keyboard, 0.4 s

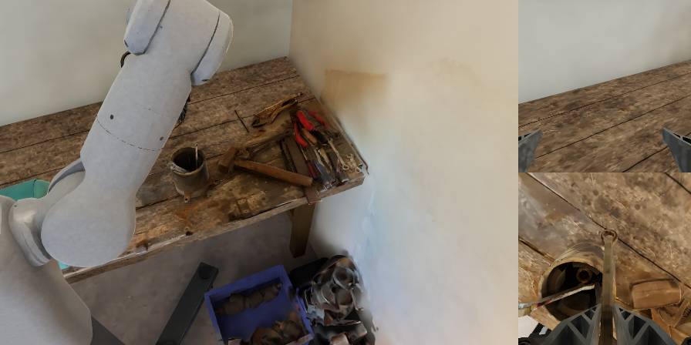R -199 648 670, 4 100 -6, 56 3 83, 7. L -991 624 267, 14 26 96, 99 1 -14, 83. Camera 846, 0 79 61, 100 0 0

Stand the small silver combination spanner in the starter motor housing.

R> d4 s11 k12 q25 l28 x7
